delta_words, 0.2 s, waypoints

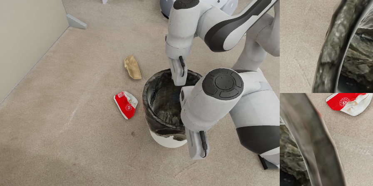R 130 541 474, 1 100 -8, -6 8 99, 4. L 149 541 239, -1 99 12, -5 -12 99, 3. Camera 867, -1 82 58, 100 1 0

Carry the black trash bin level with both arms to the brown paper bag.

R right 2 up 41 near 2 tipaway 0 close 4 L right 1 up 41 near 3 tipnear 2 ccw 1 tipright 1 close 3
